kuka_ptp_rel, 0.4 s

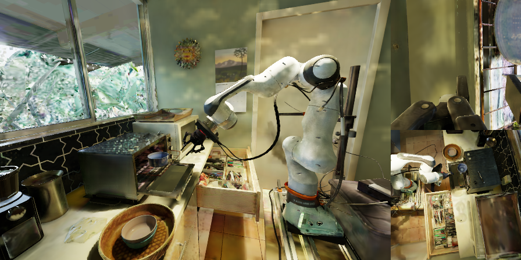R joints 18 -17 -15 -145 63 161 23, 558 39 200, 61 39 -69, 73 8 68, 36. Camera 202 768 495, 36 -91 -21, -93 -36 -4

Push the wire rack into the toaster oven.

PTP_REL {A1 4.44, A2 4.59, A3 -7.26, A4 3.21, A5 33.62, A6 -3.56, A7 -36.69}
GRIP(35.9)
